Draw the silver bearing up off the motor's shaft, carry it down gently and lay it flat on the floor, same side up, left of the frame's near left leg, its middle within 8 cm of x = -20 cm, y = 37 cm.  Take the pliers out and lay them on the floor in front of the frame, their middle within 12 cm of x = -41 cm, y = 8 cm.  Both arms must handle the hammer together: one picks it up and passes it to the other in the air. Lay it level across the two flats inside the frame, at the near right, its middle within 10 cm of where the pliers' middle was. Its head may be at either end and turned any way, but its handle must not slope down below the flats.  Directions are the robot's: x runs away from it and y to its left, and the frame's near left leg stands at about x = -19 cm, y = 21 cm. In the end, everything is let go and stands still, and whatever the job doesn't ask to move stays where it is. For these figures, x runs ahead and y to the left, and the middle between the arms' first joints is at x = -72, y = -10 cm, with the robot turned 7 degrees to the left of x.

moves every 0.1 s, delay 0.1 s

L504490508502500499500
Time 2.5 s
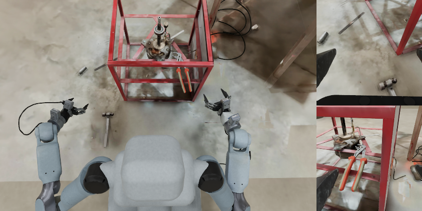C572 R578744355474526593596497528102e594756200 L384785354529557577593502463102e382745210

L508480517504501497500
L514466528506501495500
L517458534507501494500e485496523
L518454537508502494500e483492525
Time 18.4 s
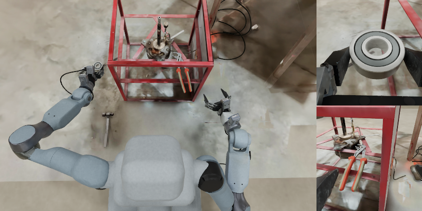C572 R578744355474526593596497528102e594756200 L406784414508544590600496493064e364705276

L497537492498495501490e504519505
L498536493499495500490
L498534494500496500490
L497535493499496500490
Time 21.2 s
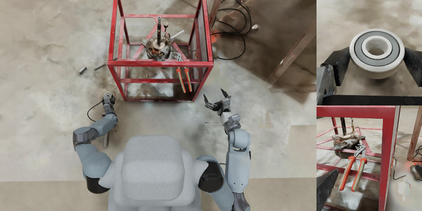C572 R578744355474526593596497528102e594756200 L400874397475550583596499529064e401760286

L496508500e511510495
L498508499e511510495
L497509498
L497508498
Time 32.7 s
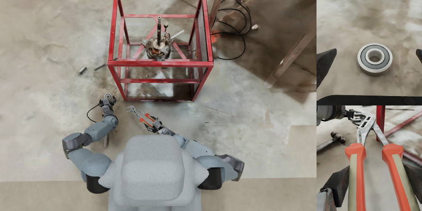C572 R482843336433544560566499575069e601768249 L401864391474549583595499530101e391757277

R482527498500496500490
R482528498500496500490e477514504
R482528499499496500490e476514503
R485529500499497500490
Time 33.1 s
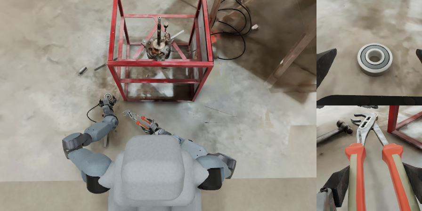C572 R475853333430545555562500579069e594773251 L401864391474549583595499530101e391757277

R488529502500497500490
R488527501500497500490
R492517501
R496513502
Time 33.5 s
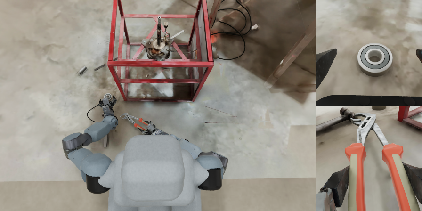C572 R470865332428546552559501581069e586777253 L401864391474549583595499530101e391757277

R497513504
R497513503
R498510502
R498507503
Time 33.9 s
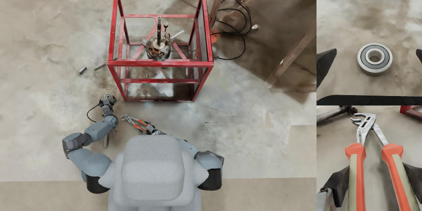C572 R470872332428546552559501581069e581778255 L401864391474549583595499530101e391757277

R497505503
R497503503
R497503503
R497503503
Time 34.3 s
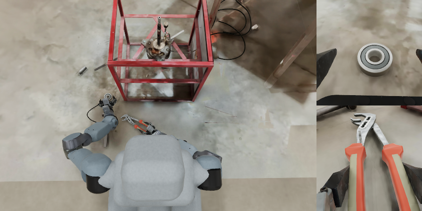C572 R470876332428547552559501581069e579779255 L401864391474549583595499530101e391757277

R497502503
R497499503
R497496503
R498496502
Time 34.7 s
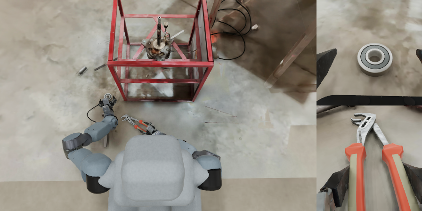C572 R470877332428546552559501581069e577780256 L401864391474549583595499530101e391757277

R498496502
R498496502
R498496502
R498496502
R498496502
R498497502
R499498502
hold
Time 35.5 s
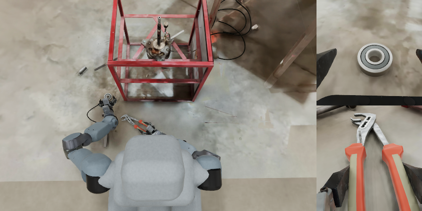C572 R469877333428546552559501581069e577780256 L401864391474549583595499530101e390757277

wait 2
R500499501500499500533 L501499485496505499469
R500500500500499500533 L501498470491510499469
R501501501500500499529 L498498467491509499477
R506496496500501499512 L504497468492508498493
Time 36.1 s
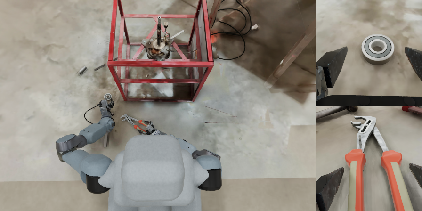C572 R468875333427545551558501582095e578779256 L400864384481556581597501522074e383752274

R509488494 L507497465492509498500
R510487491 L502497463492509499500
R511481490 L502498462493507499500e481481479
R512475490 L504497462494506499500e484484478
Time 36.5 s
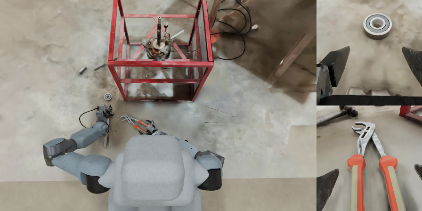C572 R470869332427545552558500582101e583778254 L401862370491564576599501510070e374742268

R512473490 L504497463495505499500
R507485492 L502496464496504499500
R503497495 L503497463497504499500
R503505496 L503498462497503499500
